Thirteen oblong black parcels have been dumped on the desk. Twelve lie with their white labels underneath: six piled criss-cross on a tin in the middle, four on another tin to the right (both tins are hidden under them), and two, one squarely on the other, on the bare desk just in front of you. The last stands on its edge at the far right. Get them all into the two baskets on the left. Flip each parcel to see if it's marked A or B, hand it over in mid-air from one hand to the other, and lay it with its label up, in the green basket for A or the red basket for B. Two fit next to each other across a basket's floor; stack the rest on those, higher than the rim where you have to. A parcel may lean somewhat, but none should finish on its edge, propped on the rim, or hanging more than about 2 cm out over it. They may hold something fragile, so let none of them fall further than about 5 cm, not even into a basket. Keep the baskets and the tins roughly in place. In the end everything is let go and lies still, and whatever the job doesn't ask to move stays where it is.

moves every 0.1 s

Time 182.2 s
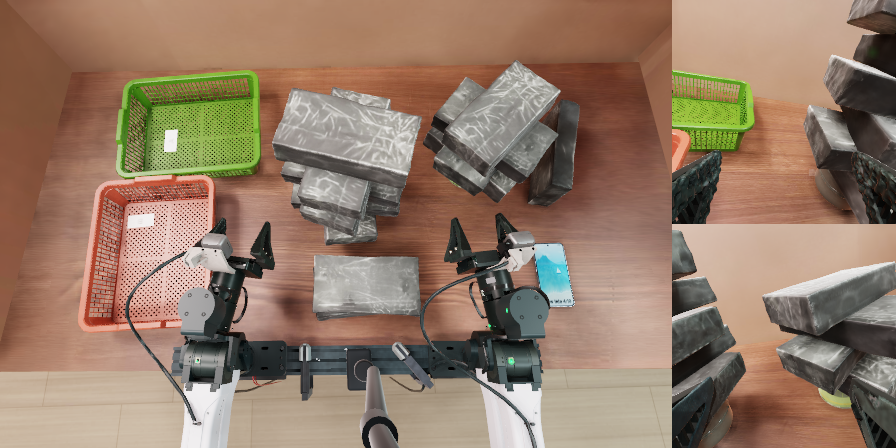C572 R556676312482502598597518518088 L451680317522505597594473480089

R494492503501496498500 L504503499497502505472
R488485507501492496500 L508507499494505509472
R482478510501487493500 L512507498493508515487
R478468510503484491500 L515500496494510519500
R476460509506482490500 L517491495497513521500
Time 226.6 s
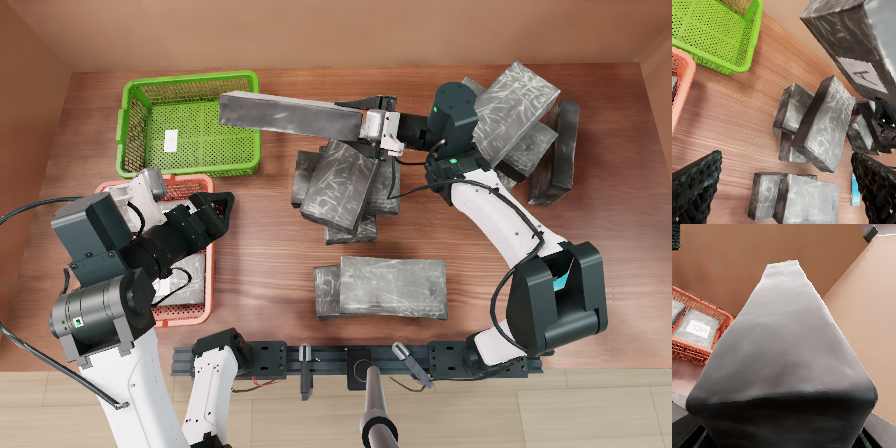C572 R492648345402506518511438578047 L447649311533560573579440513088

R494484488484487504490 L510472509519509516500
R495485487485488504490 L509475509519508517500
R496487487466489505490 L508480508518508517500
R498486487448491506490 L506486508516507517500
R498486488457493505490 L500495505510503514500
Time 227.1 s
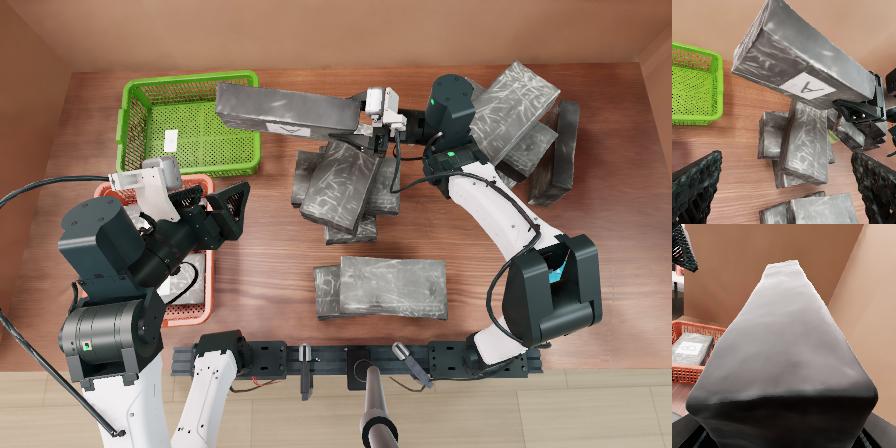C572 R491648344401505511509473596047 L455637314539542582586453483088

R499486489450494506490 L499498506510502514500
R499486489446494506490 L499496507512502514500
R499487489452494505490 L499495505511502513500
R499487489451494505490 L498497505511501513500
R499487489451494505490 L498497505512501513500
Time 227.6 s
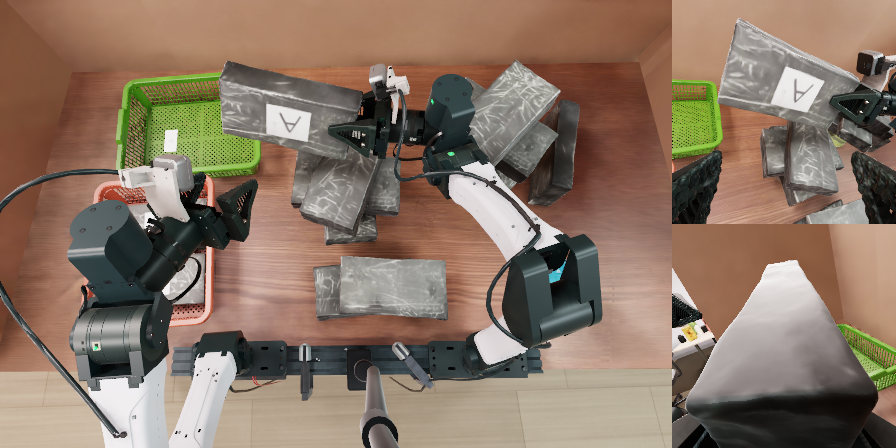C572 R491647343400504509510534593047 L458633317542533585589466469088

R499486489450494506490 L498497505512501513500
R499486489441494506490 L498497505514502514500
R499487489433494507490 L499497505517503516500
R499487489426494507490 L500498503517503516500
R499487489422494507490 L500499502516503515500
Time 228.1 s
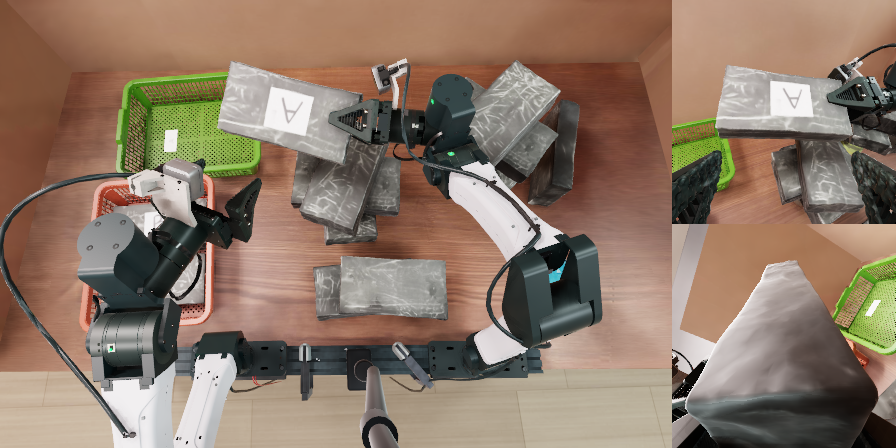C572 R491645343400501508504592540047 L459630318544520588590487458088

R499487489444494506490 L499501501510502511500
R499487489467494504490 L497502501505500508500
R499487489485494503490 L496501501503498505500
R499487489495494502490 L495500502502497504500
R499487489499494502490 L494501502501496503500
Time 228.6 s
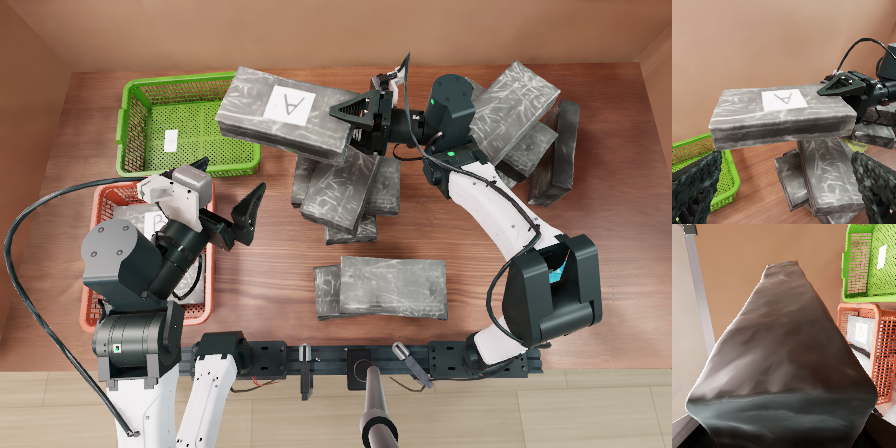C572 R491645344400499509500600501047 L461630318547517587588496453088

R499487489501494502490 L494500502501496502500
R499487491502495502490 L494501502501496502500
R499489493503496501490 L494501502501496501500
R499492495503498501490 L495500502500497501500
R500495497 L497500502
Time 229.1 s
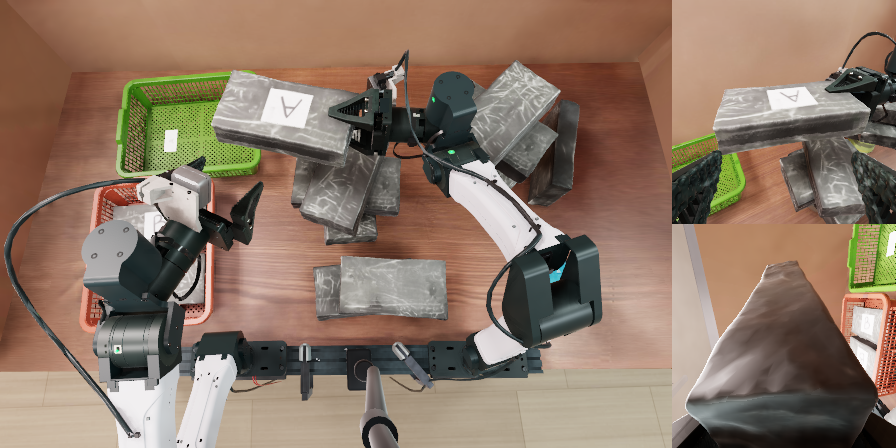C572 R490642342400498504498600501047 L459630318544517588589498455088

R500497498
R501498499
R501498499
R501498499
R501498499
hold
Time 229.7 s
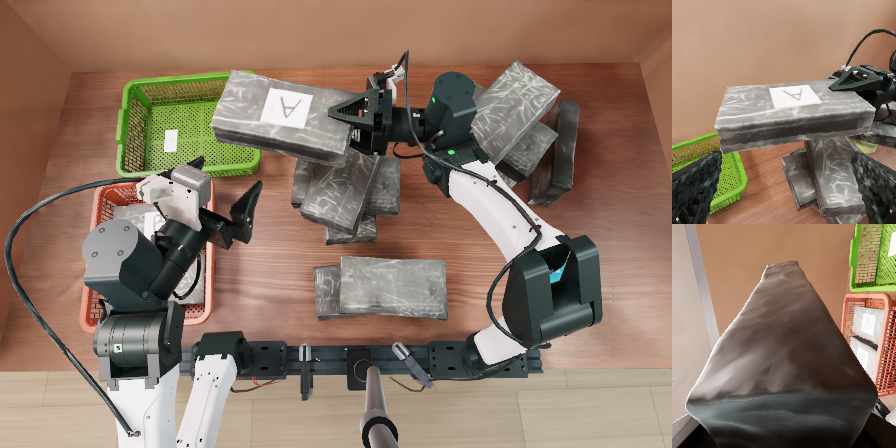C572 R490642341400498503498600502047 L459631319544517588590498456088

hold
L500497499
R500502500 L500497499
R500503500 L501497499
R500503500 L501497499
R500503500 L501497499
R500503500 L501497499511505521500
R500503500 L501497499520509542500
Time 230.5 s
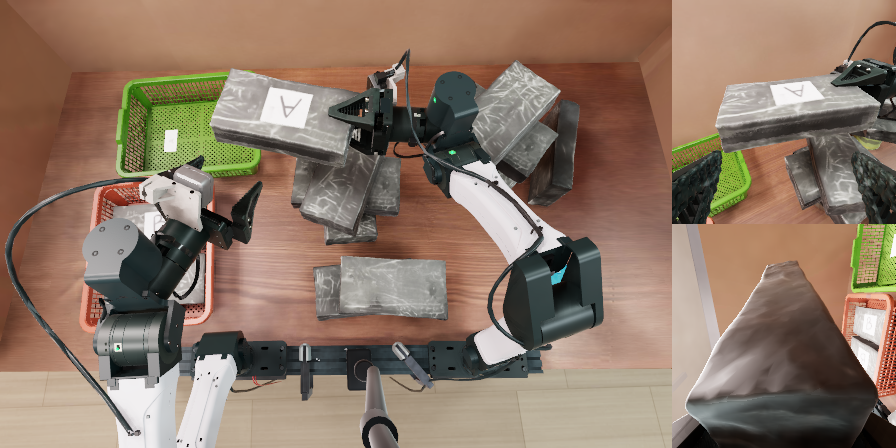C572 R490641341400497503497600503047 L459631319543518588589507455088

R500503500 L501497499528512559500
R500503500 L501497499531514568500
R500502500 L501497499533515572500
L501497499534516574500
L502503506529514557500
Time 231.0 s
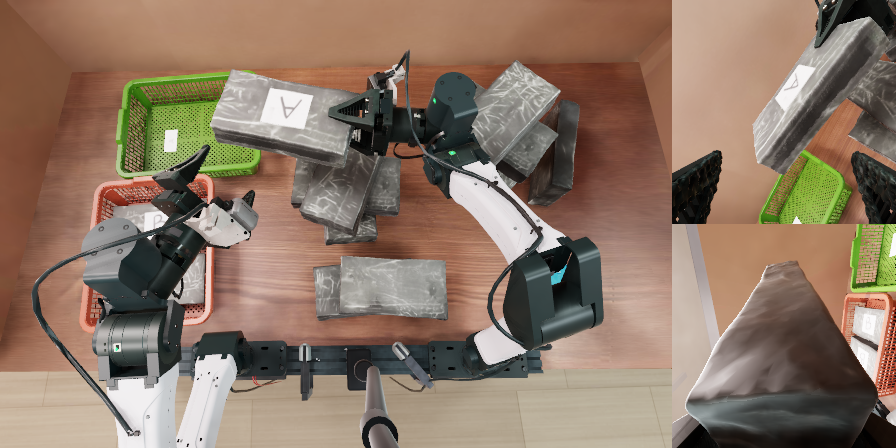C572 R490641341400498503498600503047 L459631319543520588543581461088

L504508513524512540500
L506519520520512526500
L507535524514512520500
L508541526511511517500
L509540525511511515500
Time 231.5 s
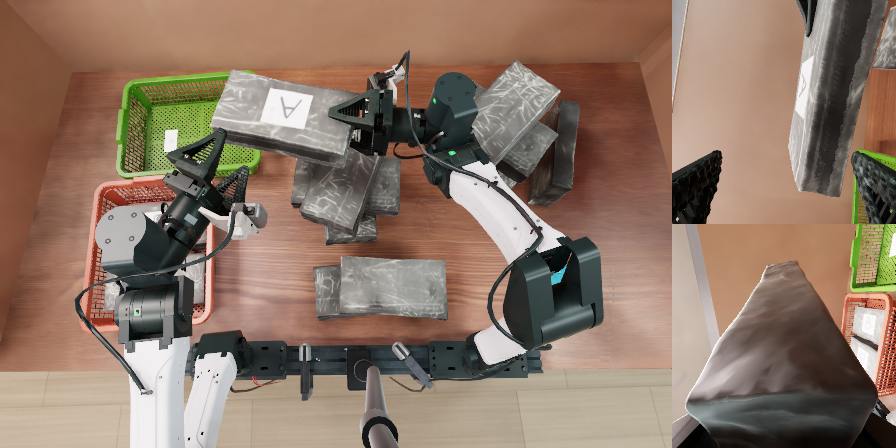C572 R490641341400498503498600503047 L460632328549506587508599489088

L511535523509510512500
L513532522505508509500
L516525521501506505500
L517520519499504503500
L515515513
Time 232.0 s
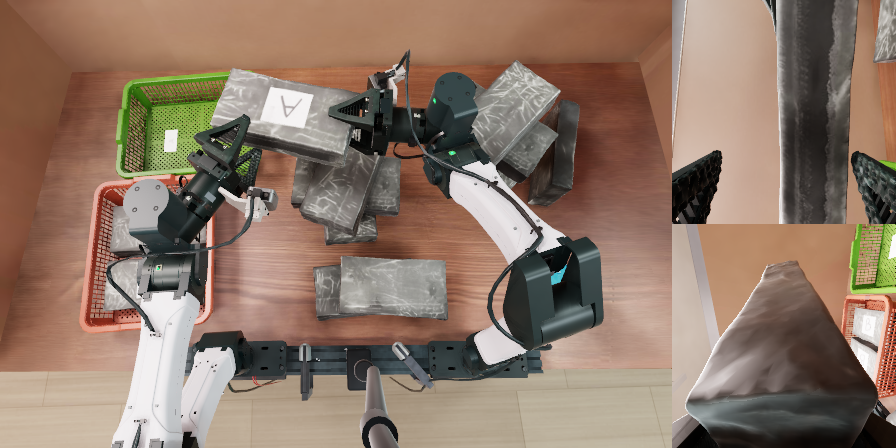C572 R490641341400498504498600503047 L465639339556504583498600496088

L511511511
L508507511
L507505510
L506502509
L506498508
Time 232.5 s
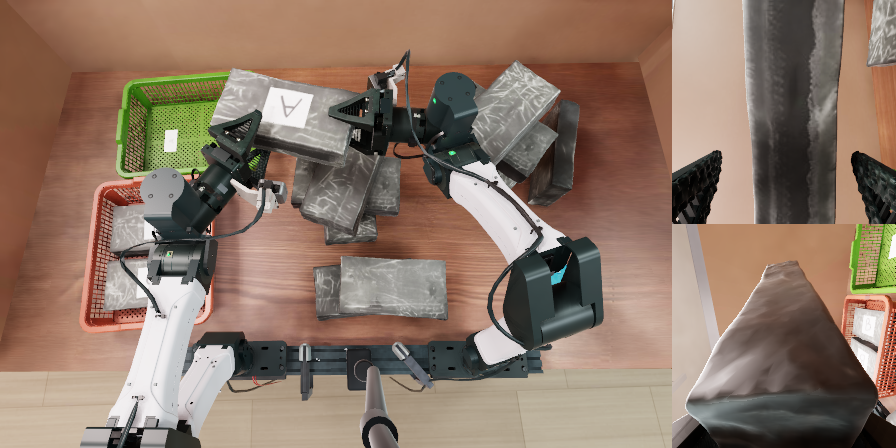C572 R490641341400498504498600503047 L468643343556507583497600494088

L505496505
L505494505
L506492506
L506493506
L504494503502499499460
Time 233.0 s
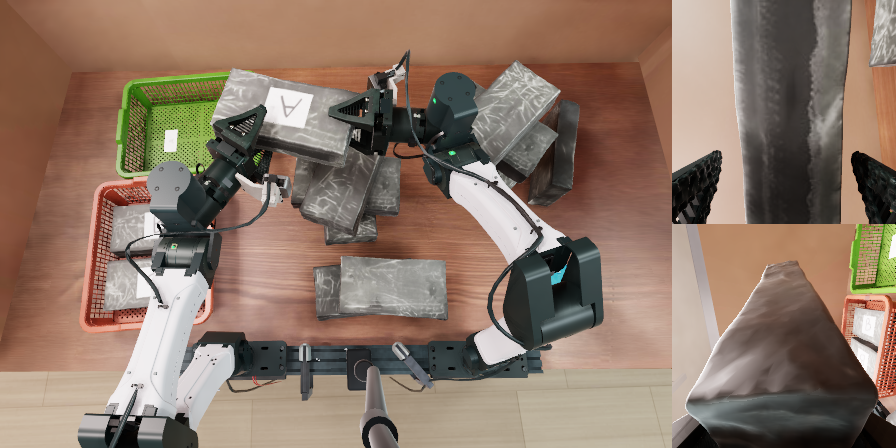C572 R490641341400498504498600503047 L469643345556507583497600494078

L503494501502499499460
L503494500501500500460
L503495500501500500460
L503494499502500500460
L503494499502500499460
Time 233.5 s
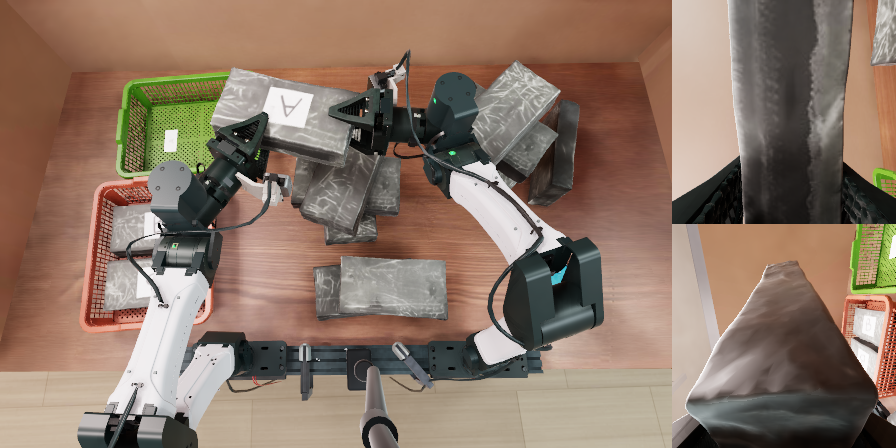C572 R490641341400497504498600503047 L469643345555507583497600494048

L503495499501500500460
L502495499
L502495499
L502495499
L502495499
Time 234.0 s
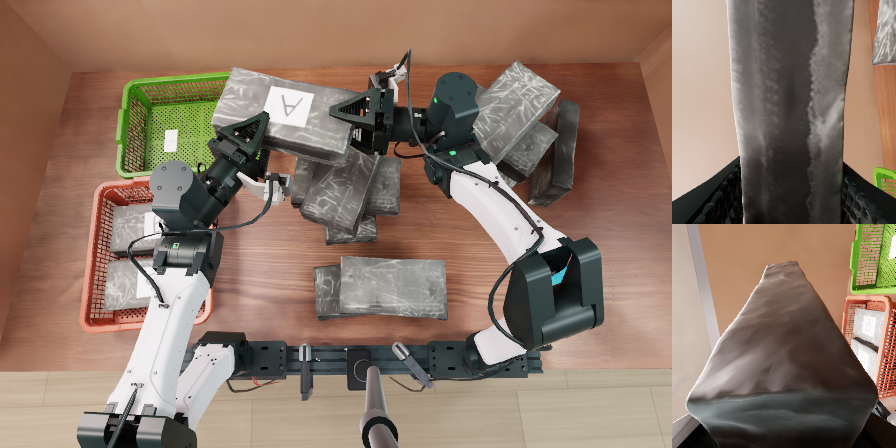C572 R491641341400497504498600502047 L470643345554507584497600494048

L501495499
L501496499
R499502500 L501496499
R499502500 L500496499
R499502500 L500497499
R499502500 L500497499
R499502500 L500497499
L500497499
L500497499
L500497499
L500497499
L500497499
R499501500500499500540 L501497499
R499502500500499500540 L500498499
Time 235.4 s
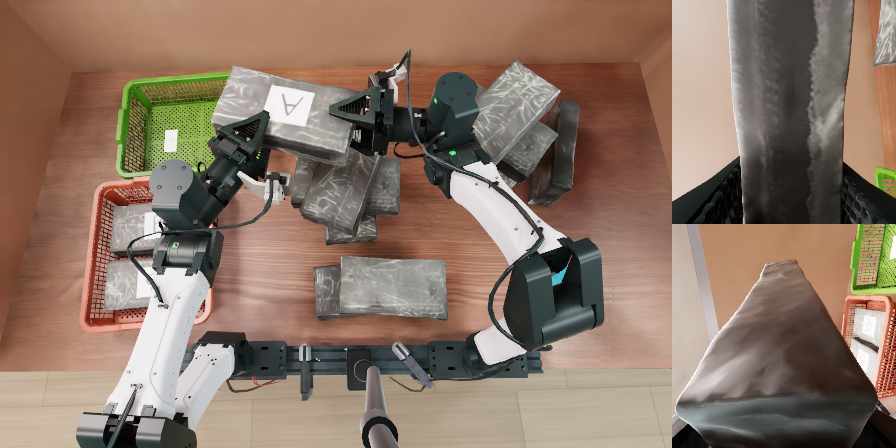C572 R490641340400497503497600504070 L470641345555506583497600495048

R500502500499500500532
R503501506498502500500 L498508501
R504502508497503500500 L498512502497499500490
R504502507497503500500 L498512502497499500490
R503500506497503500500 L498512502497499500490
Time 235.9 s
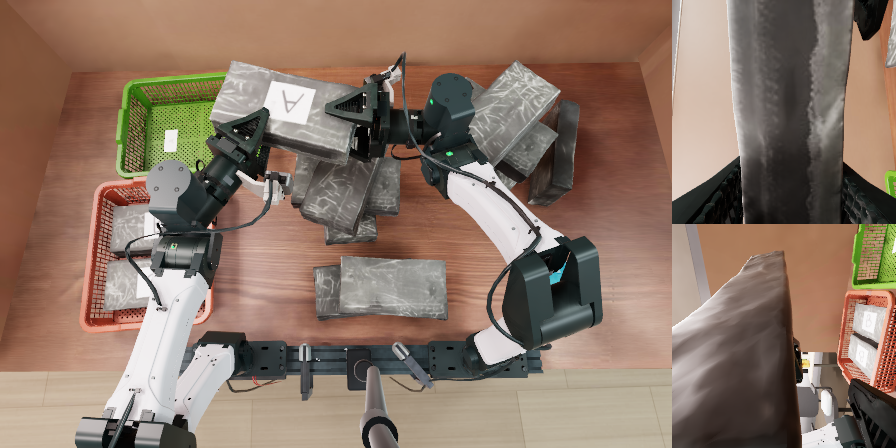C572 R489641339400498501498600504087 L470639345555504583497600498048

R514499504498502500500 L491511504497499500490
R525500502 L485511505497499500490
R534500501 L477514508497497500490
R536499495 L473516510497496500490
R524494491521499499500 L469521513497492499490
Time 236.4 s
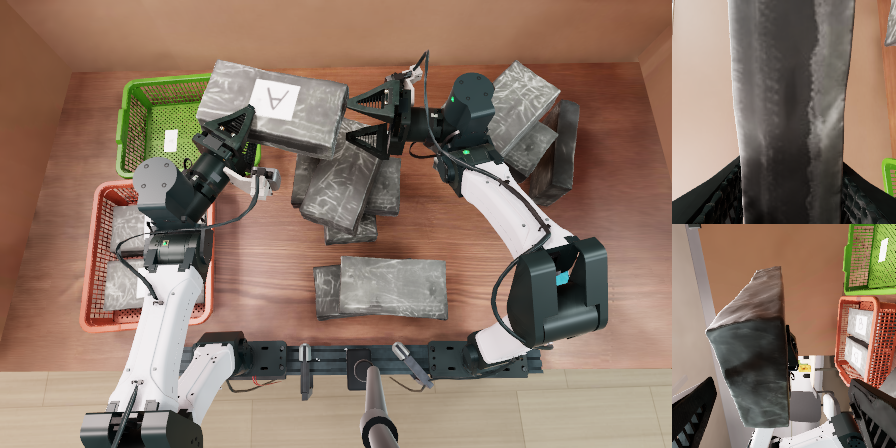C572 R499644343400498505498600503088 L463640348552504585497600498048

R513492489542498498500 L466527516496488499490
R505491489545498498500 L474530513494490499490
R504492490554499498500 L471534515492487499490
R504492492561499498500 L466533516493484499490
R504492492554500498500 L468530514494485499490
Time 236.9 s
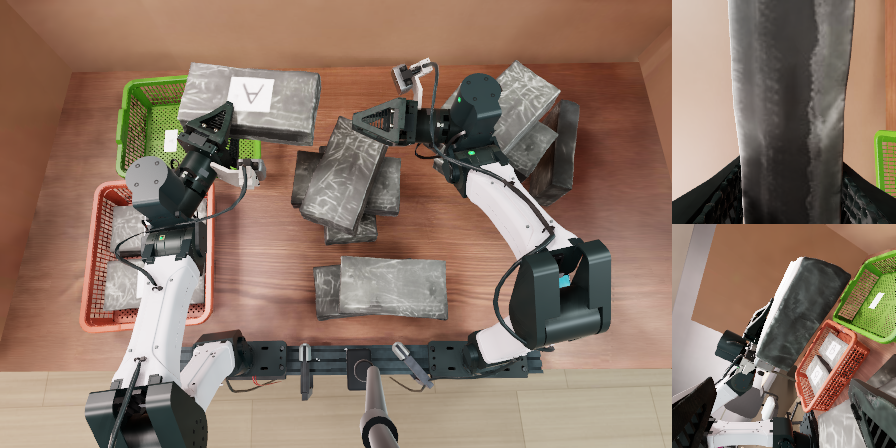C572 R500644341400500503501584555088 L452647353540506591498600495048

R504492493560500498500 L466533515494483498490
R504491493566500498500 L463534516494481498490
R504492493555500498500 L469531512493484498490
R504492493560500498500 L465533513493482498490
R504492493567500497500 L462532514494480498490
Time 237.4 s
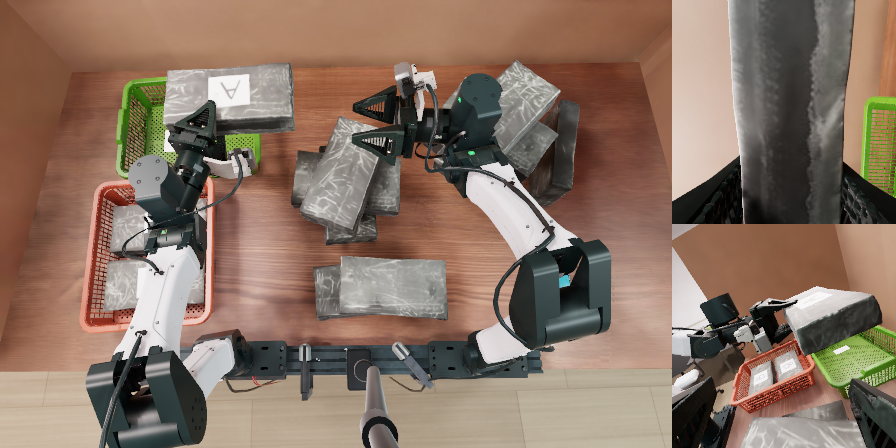C572 R500645341400502503503530595088 L441654360523508597499600492048

R504492494554500498500 L470529510494484498490
R504491494560500498500 L467532510493482497490
R504490494567500498500 L464531511494480497490
R509496484558504497500 L460534513494477497490
R513502473544508497500 L457536513493476496490
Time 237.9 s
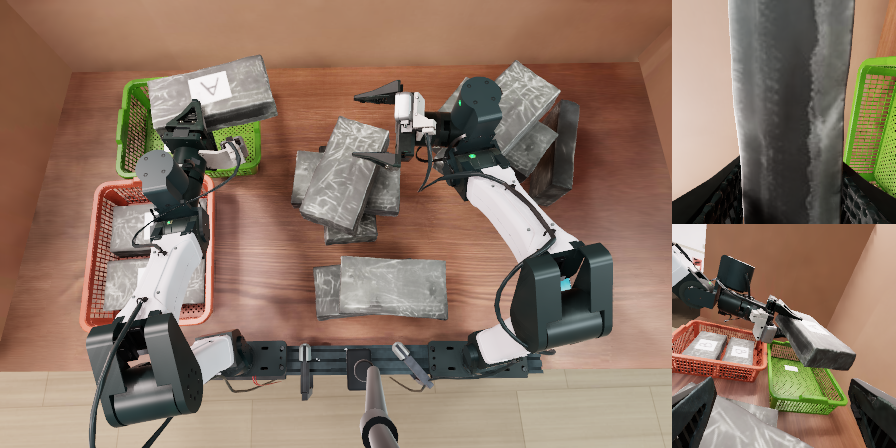C572 R501648339400504505503462592088 L429663366503512599503599488048

R517507465532513497500 L457532512494475496490
R519509467527516497500 L458527511495475496490
R514506480519514498500 L467516507497481498490
R513508483517515497500 L468509508499481498490
R514513480517518497500 L467504511501479498490
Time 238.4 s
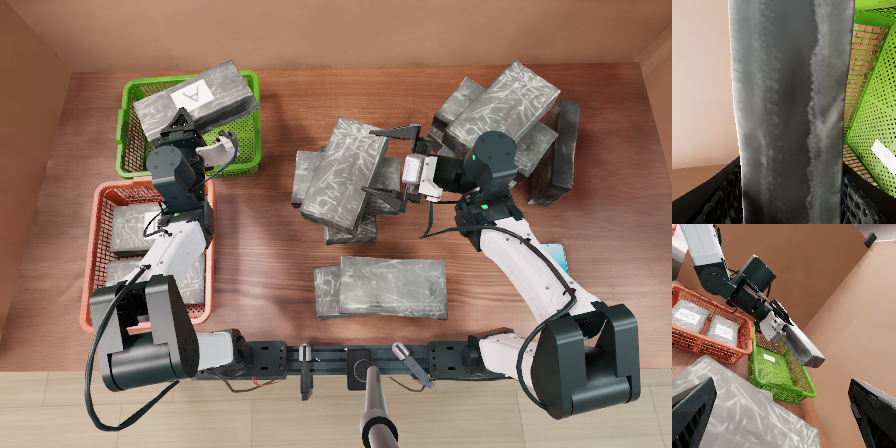C572 R506653326402504521514438577088 L417674369480520596509598481048

R514516474519519496500 L465507514501477498490
R513515474520520495500 L464510512500475497490
R510517477519520493500 L466510511499475497490
R509518479519520492500 L469507510500475497490
R508520482518521491500 L472506510501476497490
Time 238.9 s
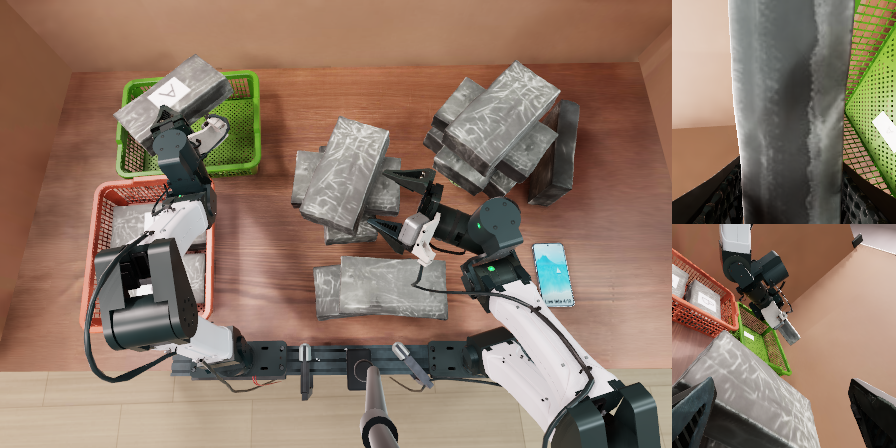C572 R510660313409504542523421557088 L404680374455523586516597482048

R508521485518522491500 L473508508500476497490
R507521488517523490500 L475509507500475497490
R508522491516524489500 L476508506500475497490
R508522494516524488500 L478506504501475497490
R509522497515525488500 L479505503502475497490
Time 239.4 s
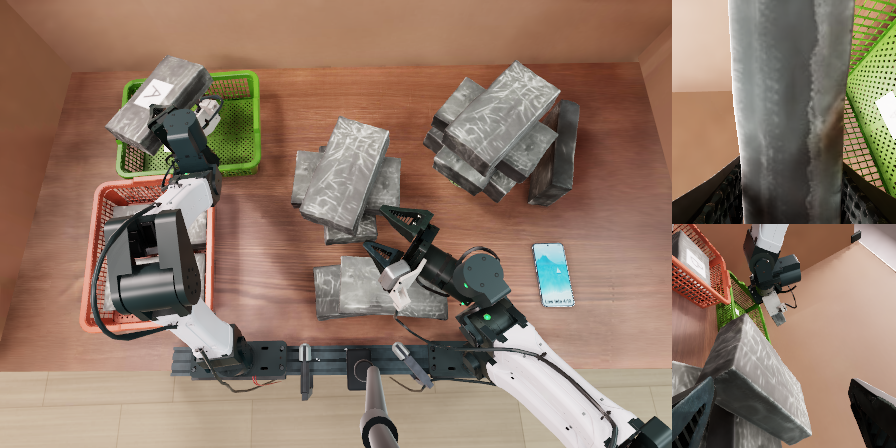C572 R509668304419502559522408533088 L395685377435527570523596484048

R508522500514525487500 L480504502502474497490
R508522502514526487500 L482503502502474497490
R508521504514526487500 L484502500503474498490
R508525505511527485500 L486499499504475498490
R511523508506522487500 L490498497504481499490
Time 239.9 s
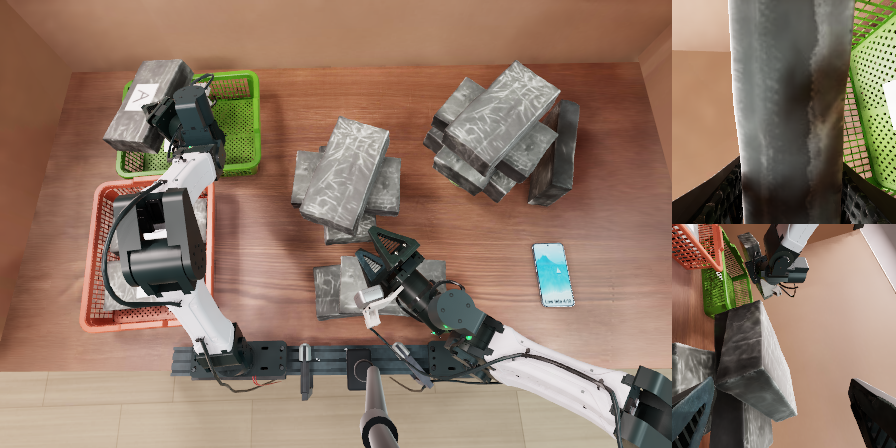C572 R506675300434501575514402513088 L388689378419532550531595489048

R512520508506521488500 L492496497505482500490
R510514506506518490500 L494497497504484500490
R505516503505515489500 L496498498504485500490
R507515503504514490500 L497499498504487500490
R506512502504512492500 L497498498504487501490
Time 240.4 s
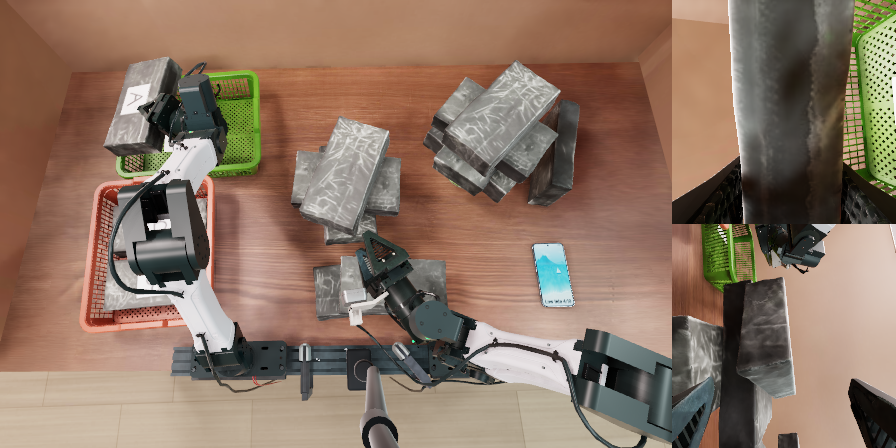C572 R505680301447502585504400505088 L386689378414533538534594495048

R505510502504511493500 L497497498503488501490
R504511501503510492500 L498497498503488501490
R503511501503509492500 L498497498503489501490
R503504501503507495500 L499497498504491502490
R503501501502505497500 L499497498503493503490
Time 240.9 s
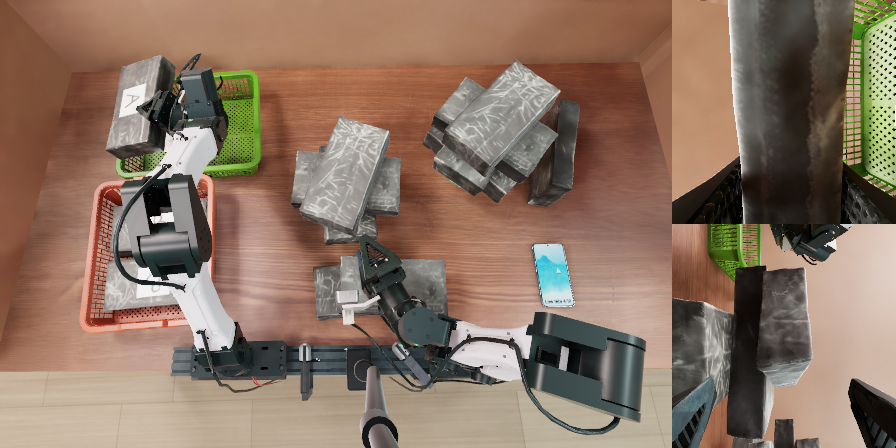C572 R506684301455503589496400501088 L385689377411534531536593499048

R503497500501504499500 L500498497502495503490
R502496500 L500498498500496503490
R501496500 L500498498500496503490
R500495500 L500498499500497502490
R499495500 L500499498
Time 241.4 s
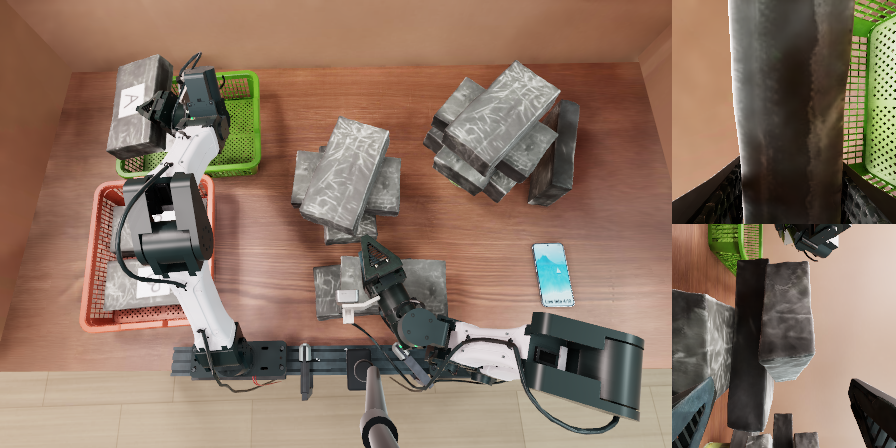C572 R506685301457503590494400501088 L385688377410532528534594501048

R499495500
R499495500
R499496500
hold
hold
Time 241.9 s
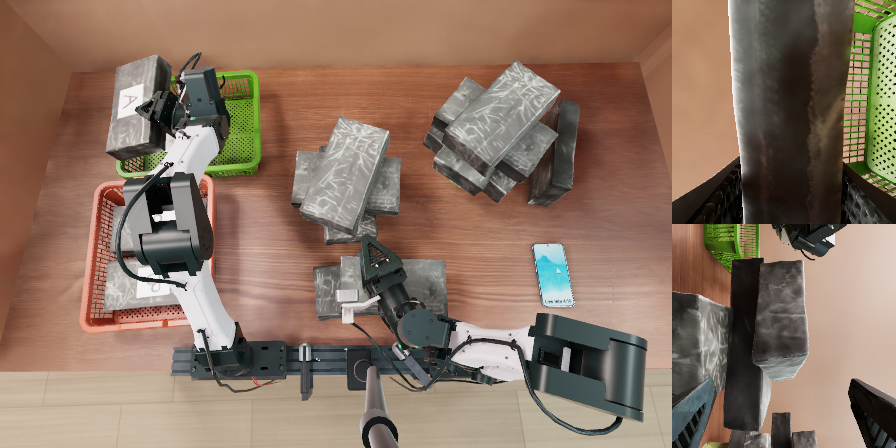C572 R506683301458503591495400501088 L385688376409532527533594502048

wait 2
R496500508500498500500 L503511501499499500490
R493500516 L506522501
R490502523500496500500 L504535501
R488504525500494499500 L501543500499498500490
R488504518500494499500 L498538495
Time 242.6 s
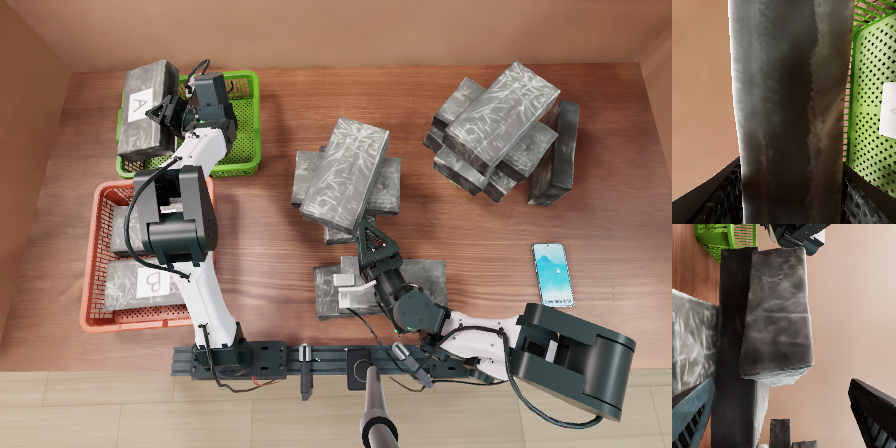C572 R505683309458502591495400500088 L387697379409532527534594503048

R486503515500493500500 L496542492497498500490
R486502517500494500500 L495543492
R490503514499496499500 L495537490496499500490
R490503513499496500500 L495538487494499500490
R490504514 L495534488495499500490
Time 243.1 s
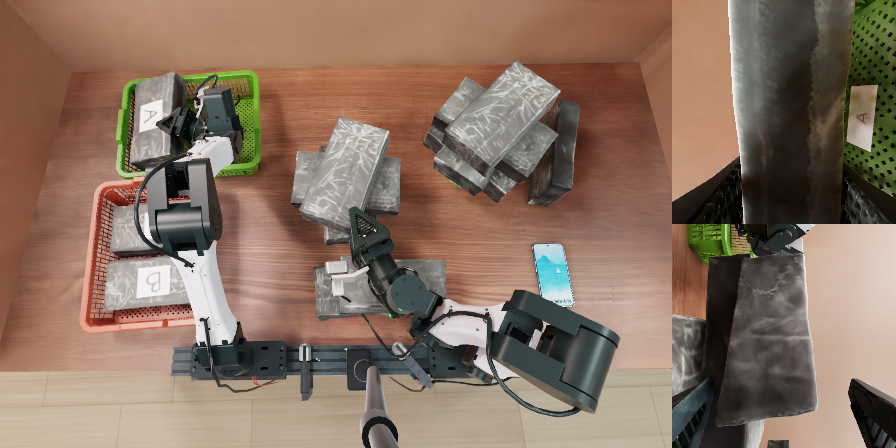C572 R500682315455502589496400500088 L387708380409531527533594505048

R490505517 L494527488495499500490
R490504516 L495524487494499499490
R493505513 L494516488495500496526
R496506509 L493510489496500494526
R498506506499499499460 L492507491499500490537
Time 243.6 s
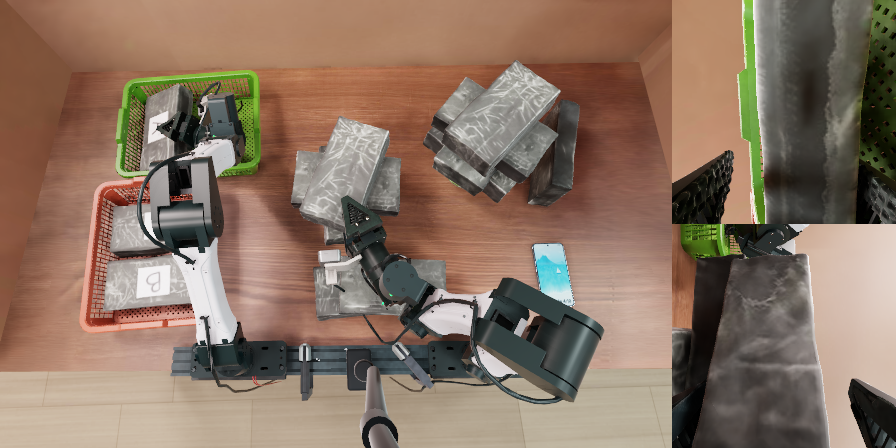C572 R497682319454501589496400500077 L387714378410535525536593499076

R499506504499499499460 L490501494502500487517
R500506504499500499460 L491496498506500484508
R501505504499500500460 L493491502509500482500
R501504504499500500460 L497490504510500481500
R501504503499500500460 L499491506511499481500
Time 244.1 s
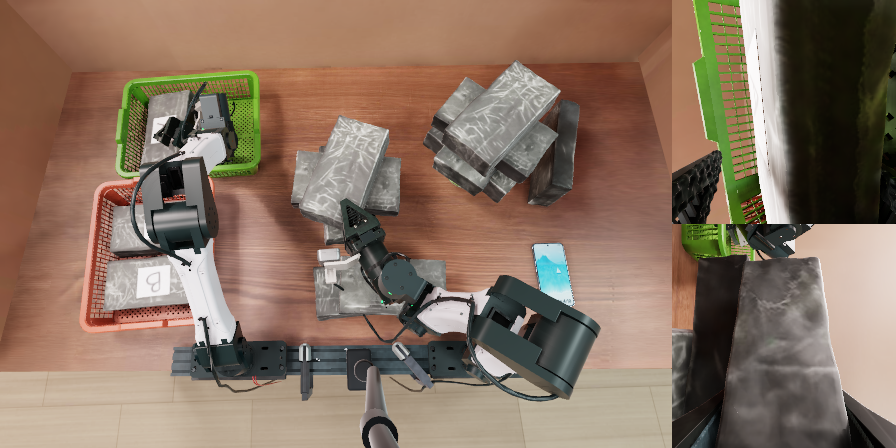C572 R497683320454502589496400500049 L387720375417552522552585496088

R501503502 L501491506511499484500
R501502501 L502491506510500487500
R501495500 L503489504508500491500
R501489500 L504488503506500493500
R501476501499500502490 L509484503505500495500
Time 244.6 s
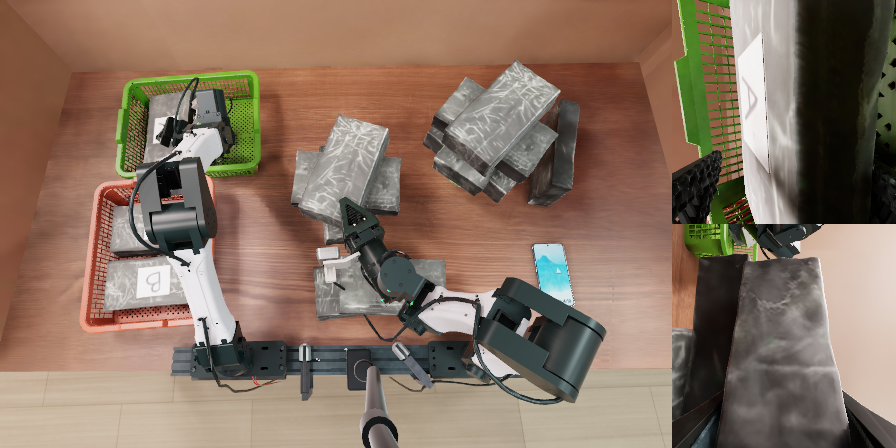C572 R497682320453505588493400502049 L388722376423559523561579501088

R501466502499500504490 L513480503505501496500
R499455506498500510490 L518469505505501497500
R496445509497501517490 L522457506505501497500
R492437512497501522490 L515439507509502498500
R492436512496501525490 L505426506512502499500
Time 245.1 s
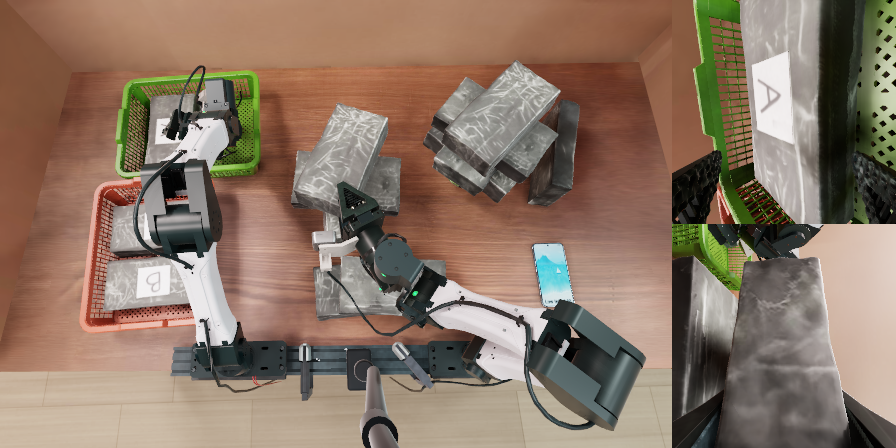C572 R495672324454509589501401511049 L395713377425561524563578500088

R493439512494501525490 L491421500513505499500
R494441511493501525490 L482422495514507499500
R496445508495501524490 L482435488511510498500
R497449506497500523490 L482454478505511498500
R498454504497500521490 L487469477502512498500
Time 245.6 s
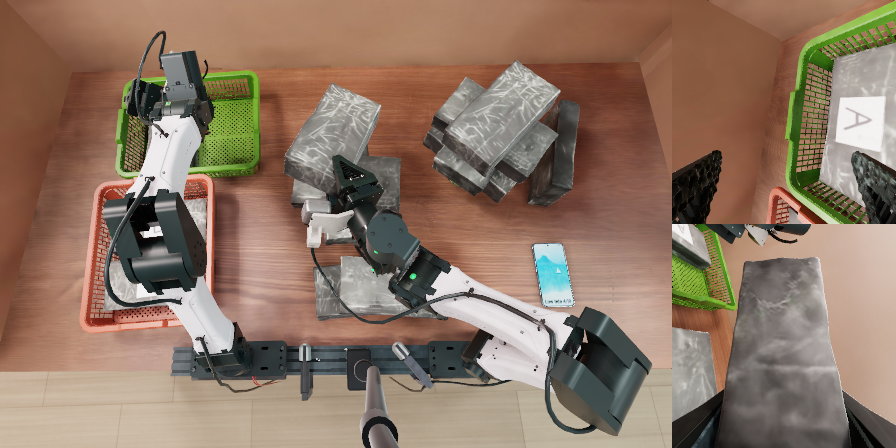C572 R492659329455509589523405521049 L390681378426552542563576516088

R500463501499500516490 L495488483498511497500
R500463501499500515490 L499487482500512497500
R500463502498500515490 L502482478503513496500
R499458504497501517490 L502473473505514496500
R500462501500501515490 L502478479504511496500
